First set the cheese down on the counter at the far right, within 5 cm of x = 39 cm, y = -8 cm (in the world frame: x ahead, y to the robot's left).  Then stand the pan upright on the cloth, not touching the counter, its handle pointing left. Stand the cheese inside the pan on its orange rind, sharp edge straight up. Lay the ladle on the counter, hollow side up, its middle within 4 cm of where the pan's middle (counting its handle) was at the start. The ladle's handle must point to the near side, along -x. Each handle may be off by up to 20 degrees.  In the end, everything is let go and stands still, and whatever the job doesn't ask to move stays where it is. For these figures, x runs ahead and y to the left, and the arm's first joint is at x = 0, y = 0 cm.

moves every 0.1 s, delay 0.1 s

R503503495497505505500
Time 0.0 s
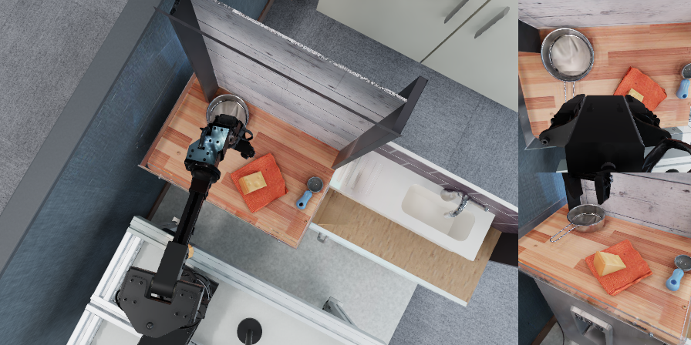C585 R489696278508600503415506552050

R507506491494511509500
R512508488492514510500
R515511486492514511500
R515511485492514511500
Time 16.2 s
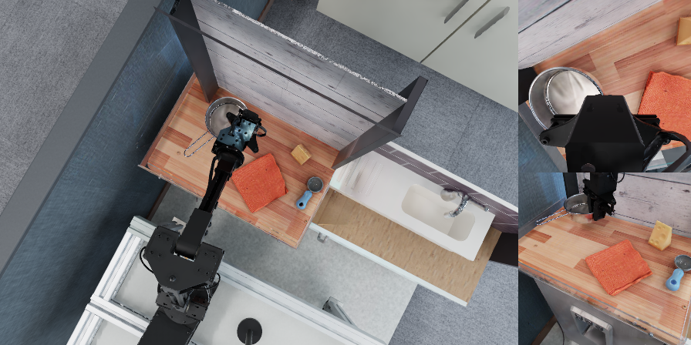C585 R491711285490599508442488580006

R504496478502518499495
R504498475501518500495
R505500474501519499495
R505501473501519499495
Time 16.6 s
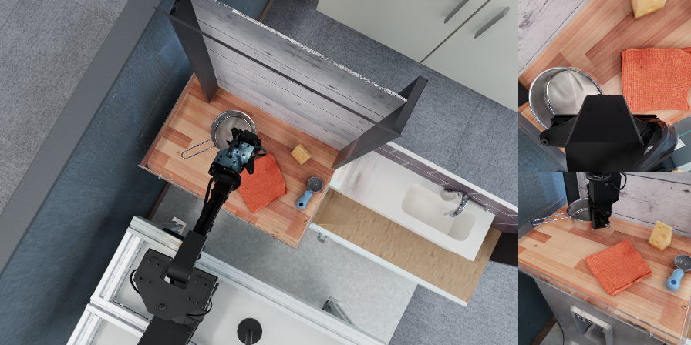C585 R492710276493599510466489593006

R504503473502519499495
R504504473502519499495
R504505473501518499495
R504506476501519499495
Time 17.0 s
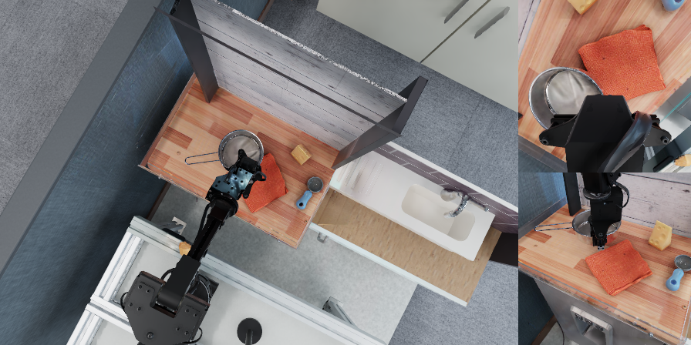C585 R493711264497599511493489599006

R504507477501519499495
R504508479501519499495
R503509482501518500495
R503505490501511500495
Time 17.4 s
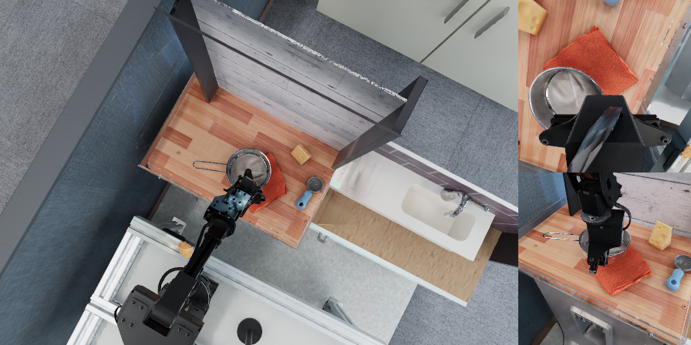C585 R494714255500599511521489597006

R503506493501511499495
R503508493501514499495
R502507494500510499495
R501507497500507499495
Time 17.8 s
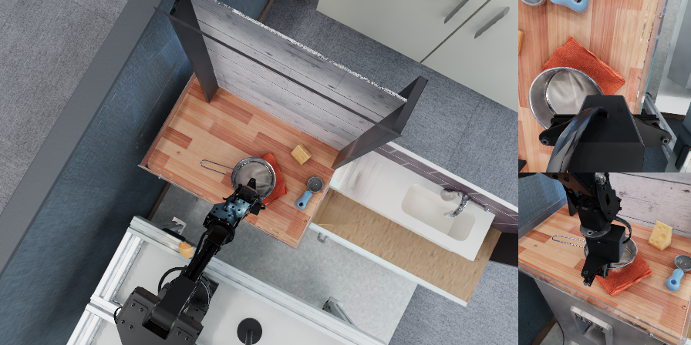C585 R495716252503599511537489592006

R501508499501507500495
R500509499501506500495
R501508499501504500495
R501508499
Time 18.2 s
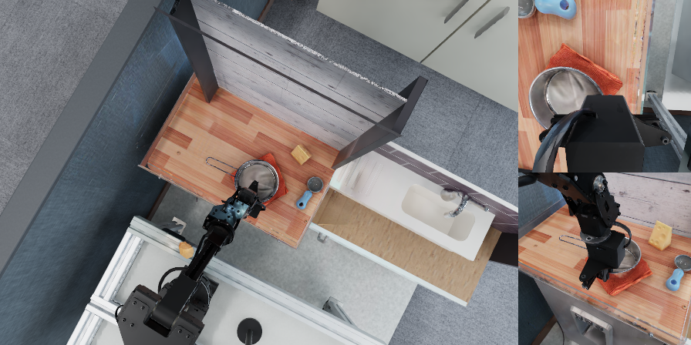C585 R496718251505599512546487588006

R500508501
R500507500
R500505499500500500519
R500504499499500500519
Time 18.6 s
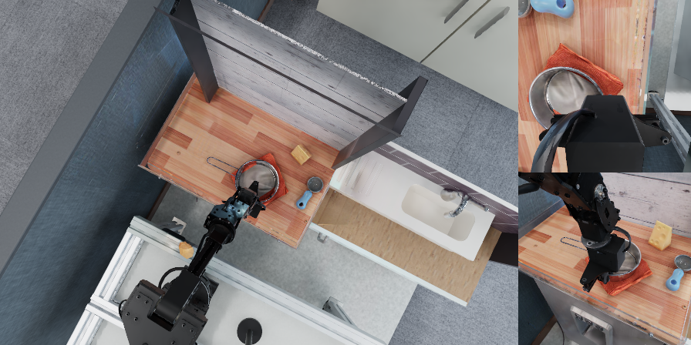C585 R496720252505599513547486587008

R500503499499501500514
R500502500
R500502500
R500502500
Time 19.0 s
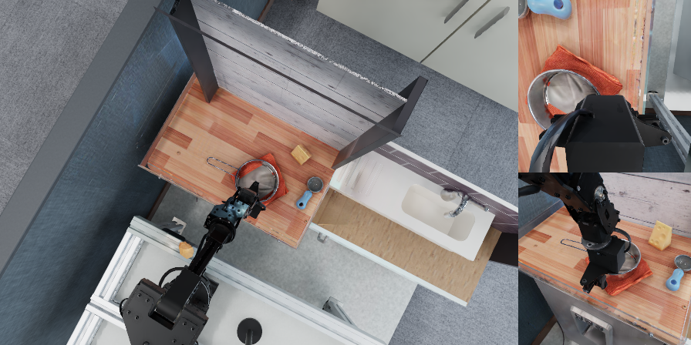C585 R496720251505599512547487587023

hold
hold
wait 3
R500488499
R500475497
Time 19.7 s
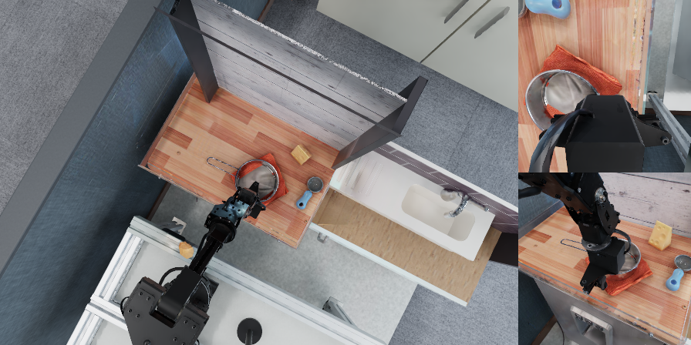C585 R496721251505599511547488587023

R499472498500493498500
R500475501501487497500
R504482503500484496500
R507488506499482495500
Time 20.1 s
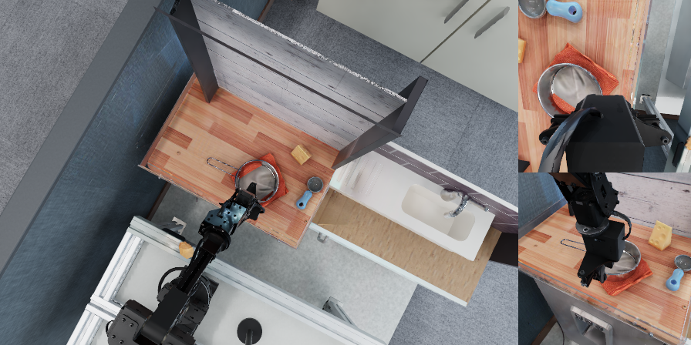C585 R496713250506599511536488592023

R509492508498482496500
R510492509498481496500
R512494510498481495500
R514495511498482495500
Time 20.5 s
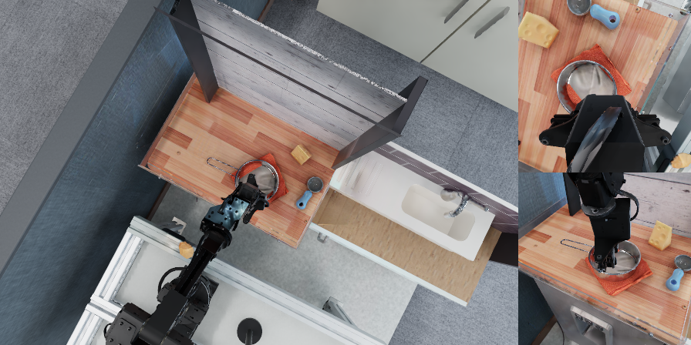C585 R499708254511599513508486599023

R516497512498482496500
R517497513498482496500
R517500512498483496528
R516500513498482496528
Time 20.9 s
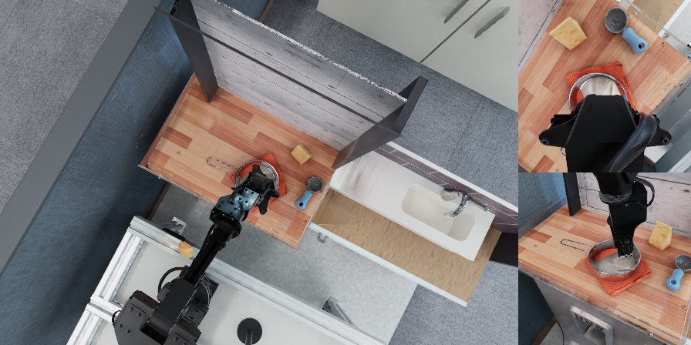C585 R505707259514598514480489597029

R516501513498482496515
R515501513499484496500
R510500508499491498500
R509500507500491498500
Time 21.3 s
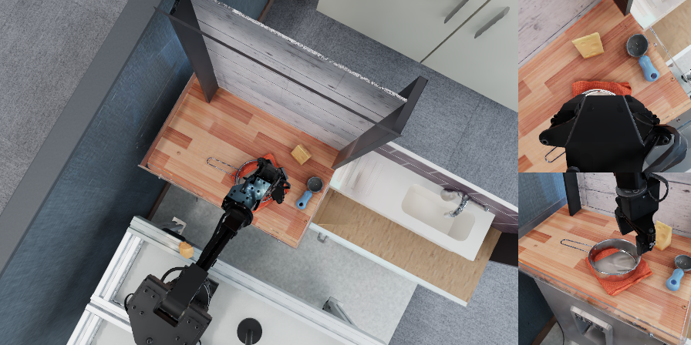C585 R510708263516598514456495590049

R509501507500489497500
R508502507500491498500
R505501505500494499500
R505501505500494498500
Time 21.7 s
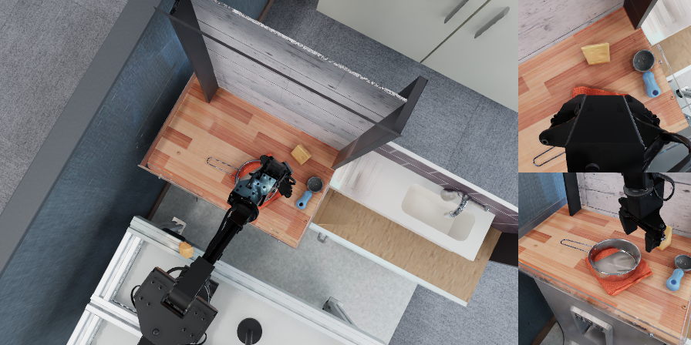C585 R513709265518597515443498582049

R506501505500491498500
R506502506500490498500
R506502505500493498500
R503501504501497499500
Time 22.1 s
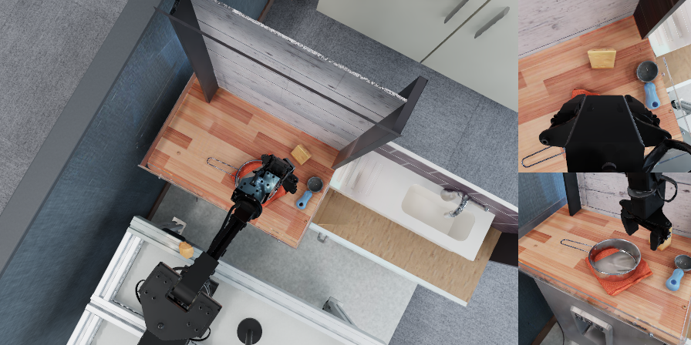C585 R514710266518597516434500575049

R502499502
R502498502
R502498501
R501498501
R501498501
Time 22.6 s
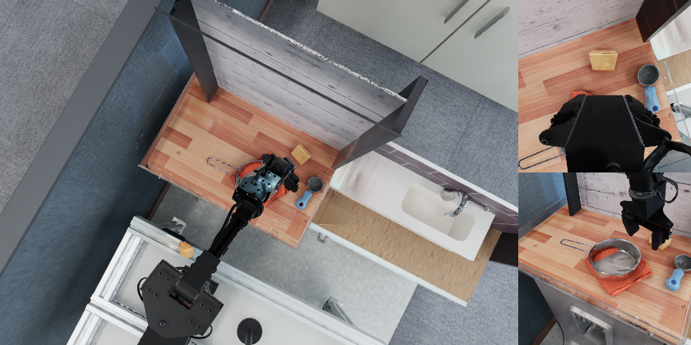C585 R515710266519597516432501574049

hold
hold
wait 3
R511504510
R522508520
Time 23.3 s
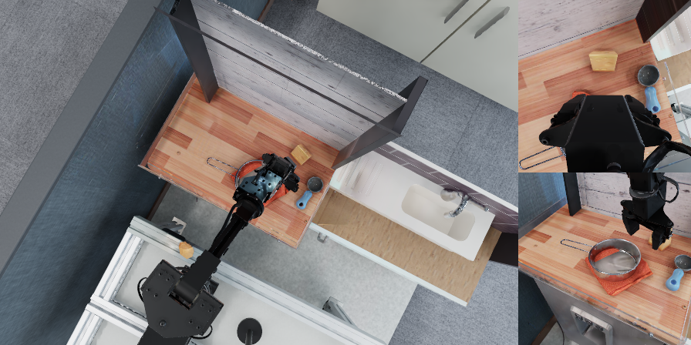C585 R516710268519597517432500574049

R516509514
R514511510
R517512515
R514515512
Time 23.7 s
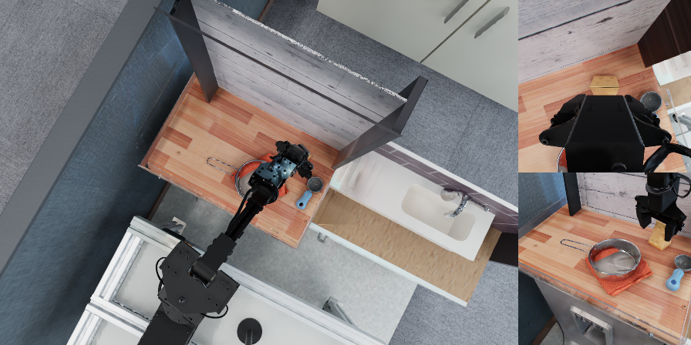C585 R523712275520596520432499573049

R508516506
R504513503
R503510503
R501506500499501501479
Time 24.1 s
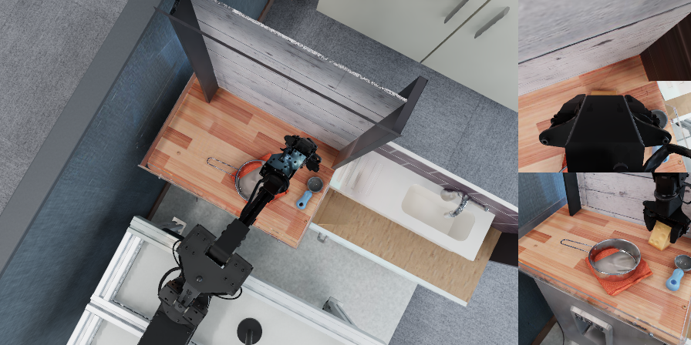C585 R527717278519596518432500574049

R500503499499501501479
R500502499499500501487
R499502499499500500492
R499502499499500500492
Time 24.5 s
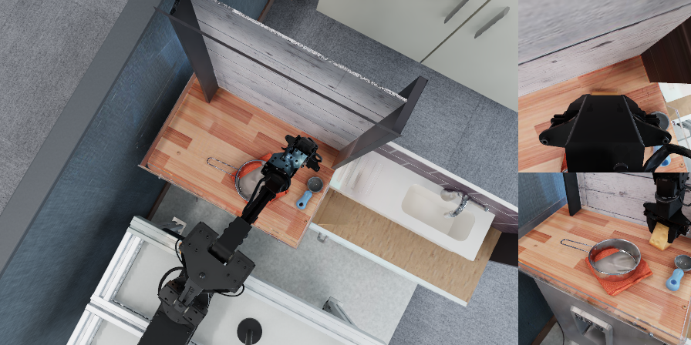C585 R527718278519597518432500574037

R499501499499500501492
R498495499
R500489500
R500480500
R500474500
R501479501
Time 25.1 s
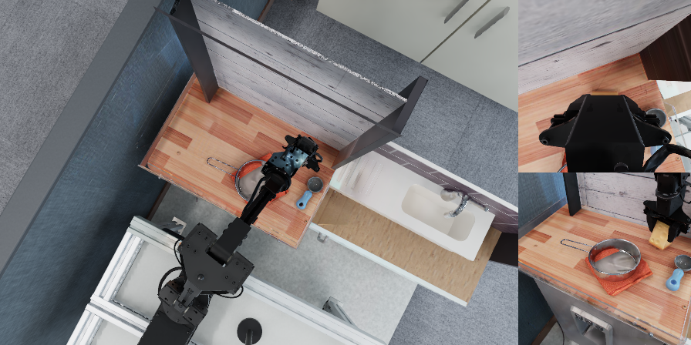C585 R527715278518597516433500574037

R500491501
hold
hold
hold
R488492492499495500490
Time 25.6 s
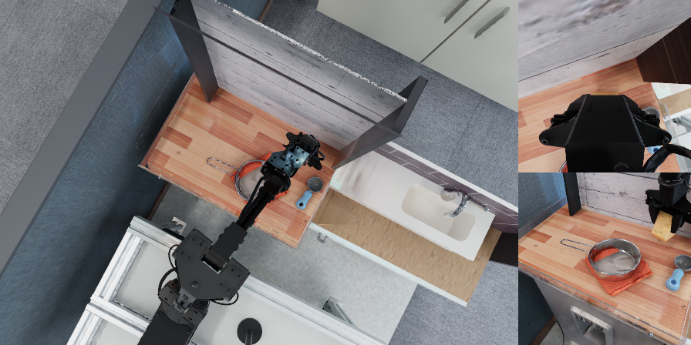C585 R527712278519597517433500574037

R476483486500490500490
R470486482501491500490
R468495481500493500490
R468499482500493500490
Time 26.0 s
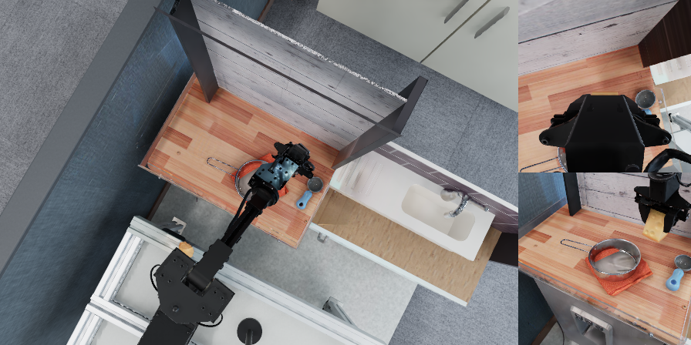C585 R520707272516597518426500567036

R469502484501492499490
R469505483501492499490
R470507483500493500490
R482503491501496500490
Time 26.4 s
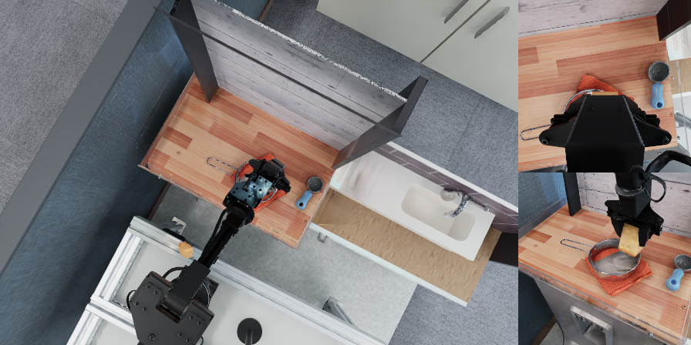C585 R508709264515597518420501560036

R487507495501495500490
R488511495501494499490
R487513493500494500490
R490509495500495500490
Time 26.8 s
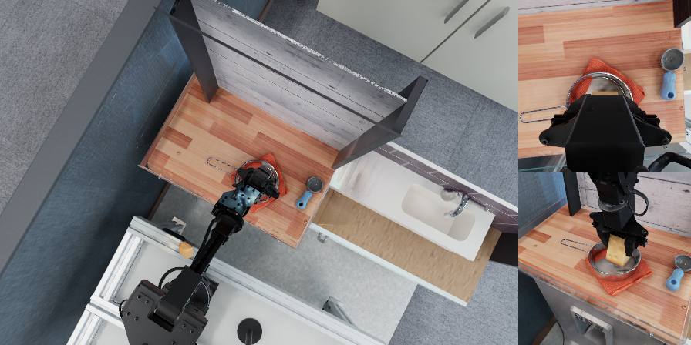C585 R502712261513597520416500554036

R494508498
R497509499
R499509500
R498509500
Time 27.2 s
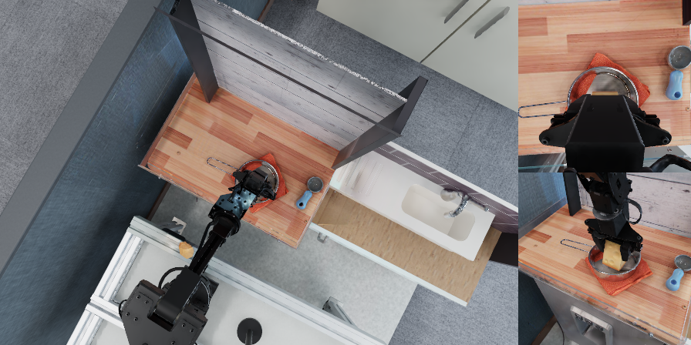C585 R501714261514597522414500552036

R498507500
R498507499
R498508499
R498507499
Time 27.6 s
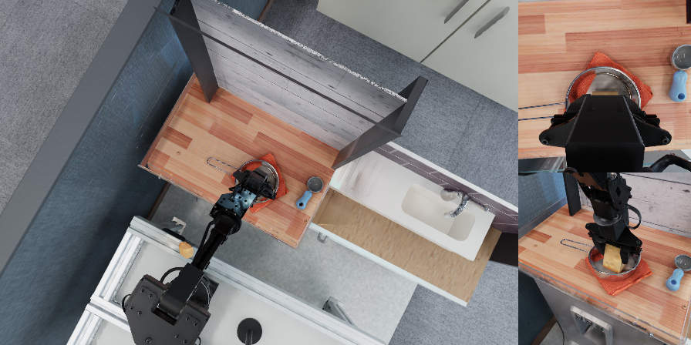C585 R501716261514597522414500552036

R498505499500500500515
R498504499500500500515
R498504498499499501511
R499502499
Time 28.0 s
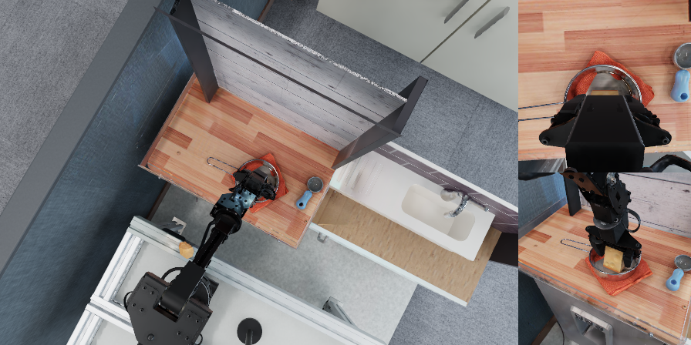C585 R501717261514597522414500551049

R499502499
R499501500
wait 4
R499489498
R497478496
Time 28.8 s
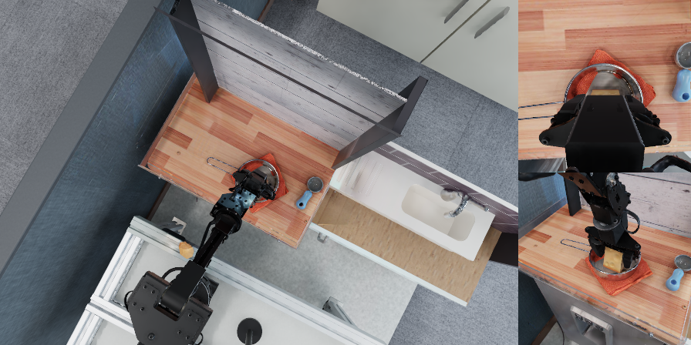C585 R501717261513597522414500551049

R502466491499501500500
R508458487499502500500
R522472489499503501500
R533488490500503500500
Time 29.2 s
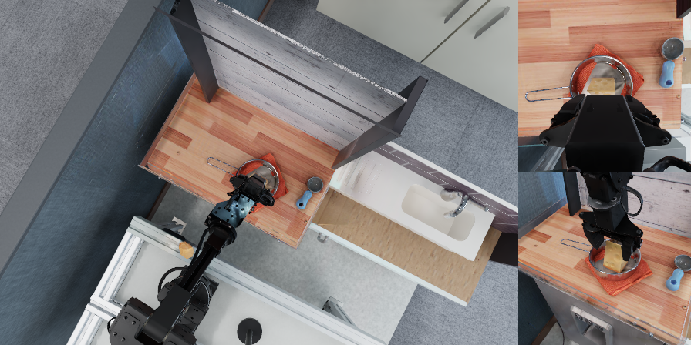C585 R501706256511597519414500551049

R532497490499504501500
R523500491498504502500
R518502495498503501487
R515505496498502501487
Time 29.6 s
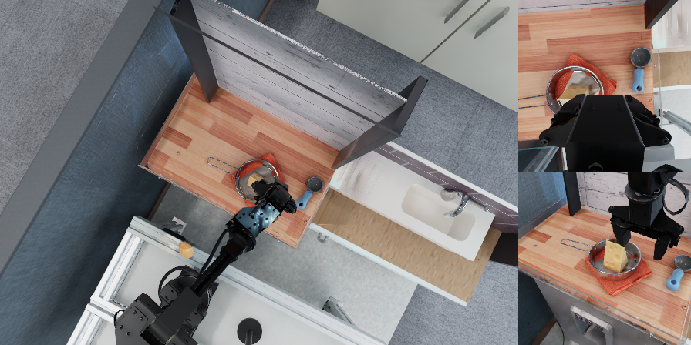C585 R511705254512598518416500554047

R514506496498502501492
R512504497
R510502498499501501500
R509501499
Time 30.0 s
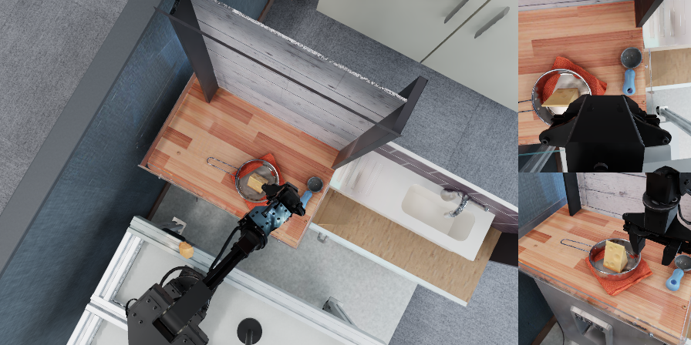C585 R516707252511598516417501555038

R508502498
R508502497499502501500
R508502498
R506501499
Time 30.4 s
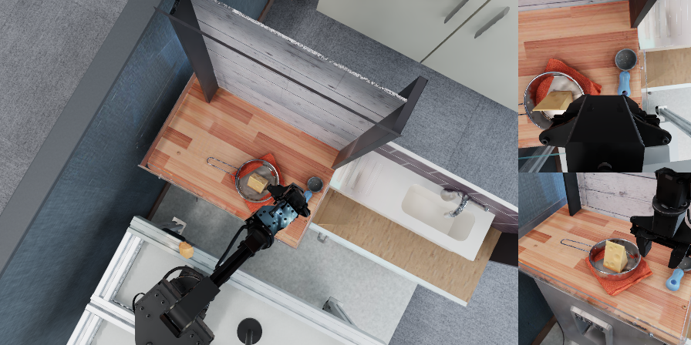C585 R518708252511598515417501556038

R504499499
R503498500
R502498500
R502498500
R502498500
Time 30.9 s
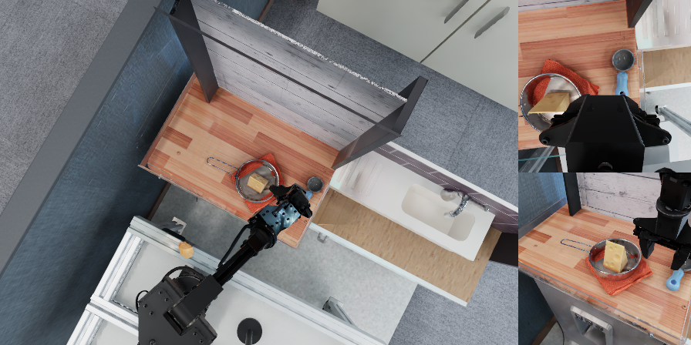C585 R519709252511598515417501556038

hold
hold
hold
hold
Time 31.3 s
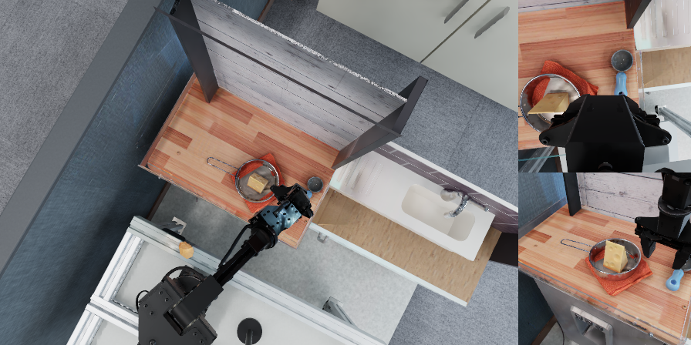C585 R520708252511598514418501557038

R511510500
R522521499
R518517499
R514518499
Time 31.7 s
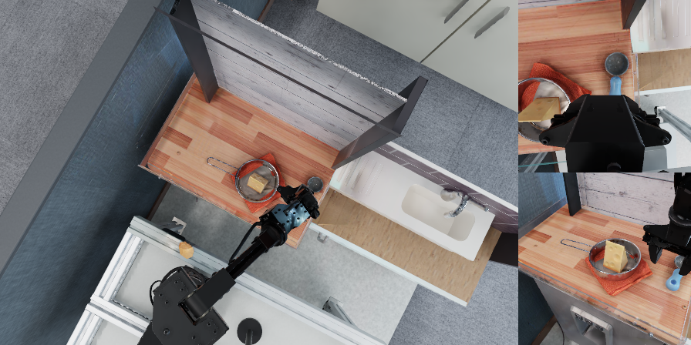C585 R524714251508599512417500556038

R516522501
R512522500
R505520499
R501514500
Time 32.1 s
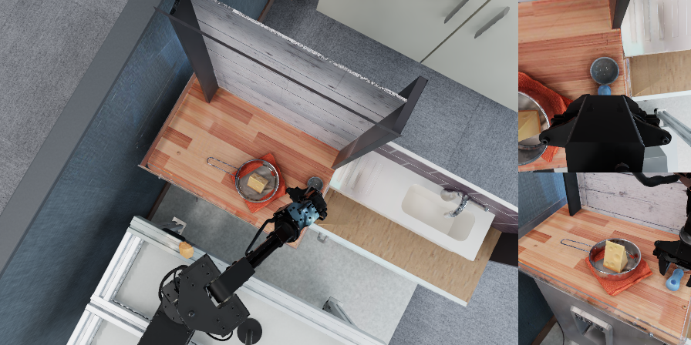C585 R528720251509599513417500556038

R500511500
R500506500500501500471
R500503500500501500472
R500501500501500499484
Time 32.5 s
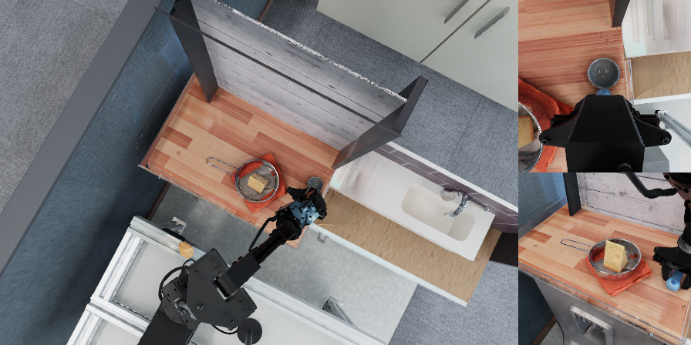C585 R529723251509599514417500556023

R500501500501500499488
R500501500500500499488
R500501499500500500488
R500495499
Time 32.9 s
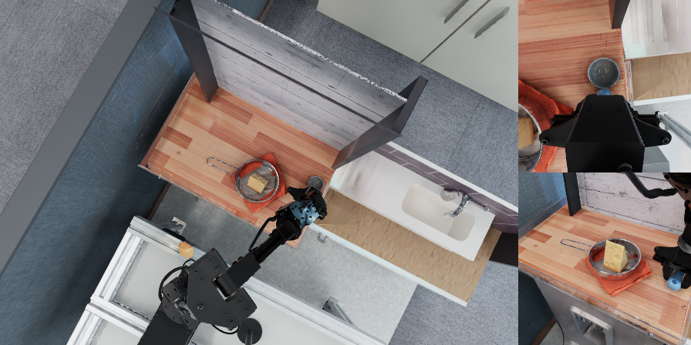C585 R529723252510598514417500556022

R500489500
R498479501
R497473503
R499480503
R500491502
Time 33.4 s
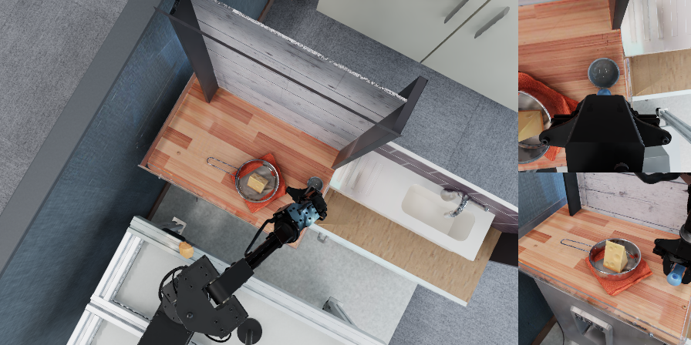C585 R528718251508599514418499557022

R500497501
R499497501
R500497501
R500497502
R500498501
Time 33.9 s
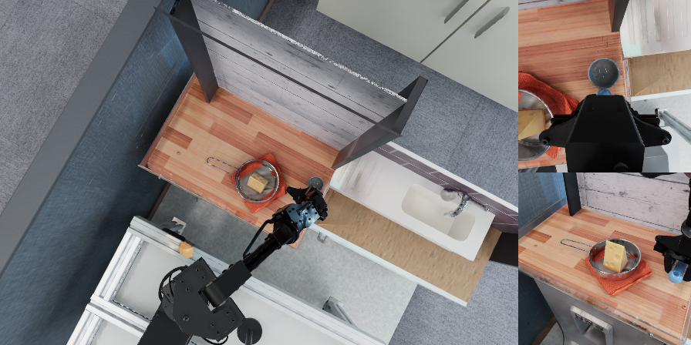C585 R528717251509599514418499557022

hold
hold
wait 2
R492493512500499500490
R484487523500497500490
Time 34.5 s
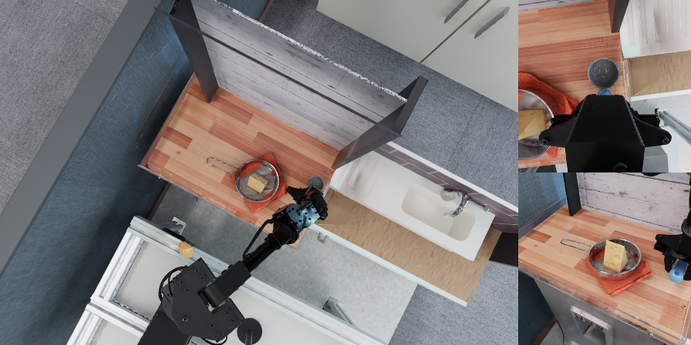C585 R528716252509599514418499558022

R485487524500496499490
R483492524500497499490
R478498525500497500490
R475498530500496500490
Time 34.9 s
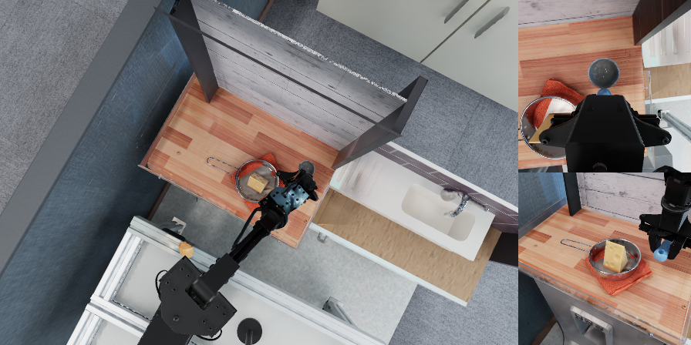C585 R521712261509599514417500556022

R482499521
R481501519
R476503521500498500490
R472503525500497500490
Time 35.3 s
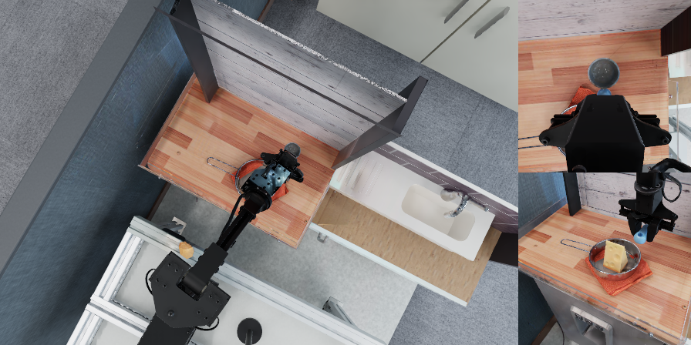C585 R513710270510598515416500554022

R478504518500497501490
R478505515499497501490
R473506517
R469507519500497500490
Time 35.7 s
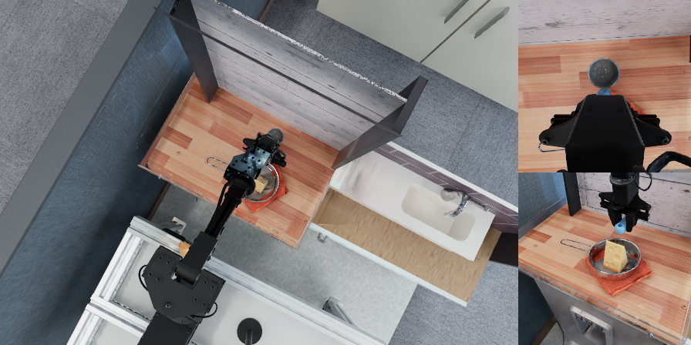C585 R503711279509598516415499553022

R476506513500497500490
R477507512500498500490
R472508514500498500490
R466510514499497500490
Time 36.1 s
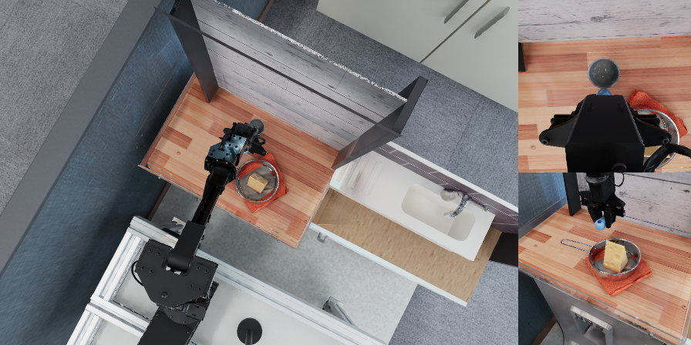C585 R494713283508599515414500551022

R474508510500496500490
R478509508500497500490
R478511508500498500490
R479511507
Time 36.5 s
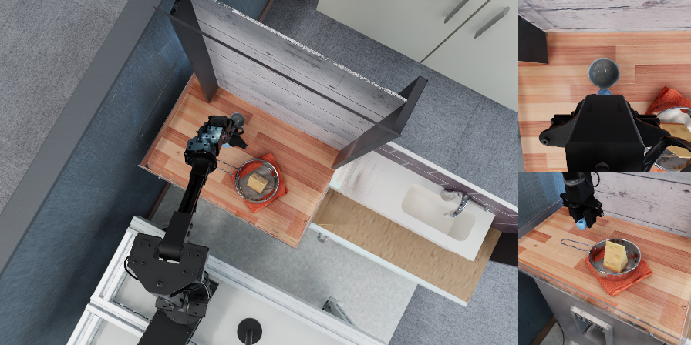C585 R483715286508599514412500548022

R481509507
R490506505501498500490
R494508503
R496510502
